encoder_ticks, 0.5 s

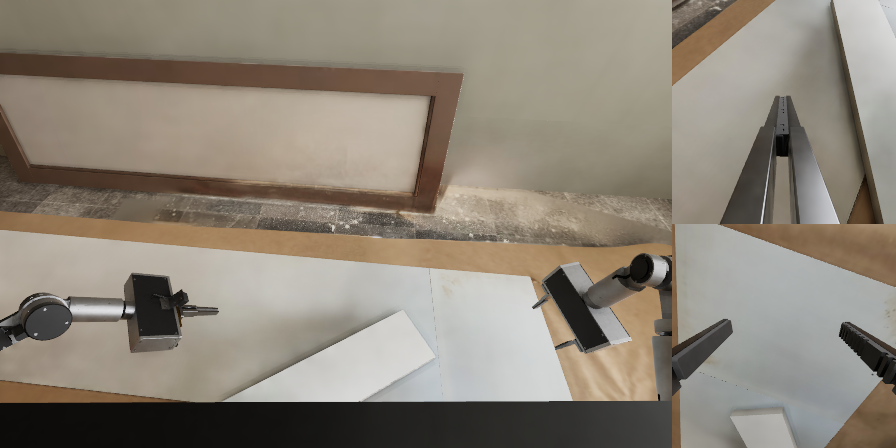R joints 114 -67 -78 -82 16 102 64, 464 -503 136, 14 -5 -99, -97 -19 -13, 92. L joints -88 -43 126 -108 -64 38 40, 490 293 164, 33 -63 -70, -88 -47 0, 0. Torso joints 15. Base. Camera 143 -2 865, 66 0 -75, 0 -100 0
3342,1283,1162,1117,2228,3204,2777,92,1042,1556,3479,819,1322,2484,2498,0,15,0,0,2048

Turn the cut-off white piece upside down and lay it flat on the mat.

3435,1365,1164,1323,2157,3201,2738,92,1042,1556,3479,819,1322,2484,2498,0,15,0,0,2048
